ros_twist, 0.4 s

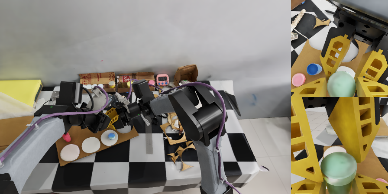R 303 119 115, -31 94 -15, 95 31 -4, 23. L 300 127 143, 47 -45 -76, -68 -73 1, 29. Camera -110 2 723, 66 -5 -75, -7 -100 0

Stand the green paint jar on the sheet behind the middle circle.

right_twist: {linear: {x: 0.001, y: 0.000, z: 0.001}, angular: {x: 0.00, y: 0.00, z: 0.00}}
right_gripper: {position: 0.008}
left_twist: {linear: {x: -0.001, y: -0.001, z: 0.001}, angular: {x: 0.01, y: 0.00, z: 0.69}}
left_gripper: {position: 0.016}
